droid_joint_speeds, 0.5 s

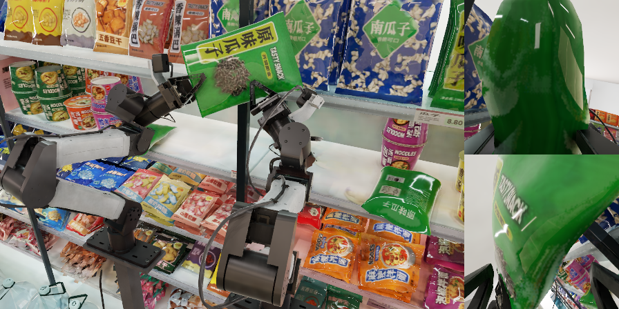R joints 7 39 22 58 -38 77, 207 -81 334, 51 69 52, 76 -9 -64, 91. L joints -11 41 27 63 44 -55, 177 56 363, 33 -78 53, -94 -24 24, 46. Camera -536 -372 605, 79 39 -47, 44 -90 0

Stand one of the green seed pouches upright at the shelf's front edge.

[0.19, 0.00, 0.00, 0.00, 0.07, 0.01, 0.09, -0.07, 0.16, -0.03, 0.22, -0.15, -0.12, 0.94]
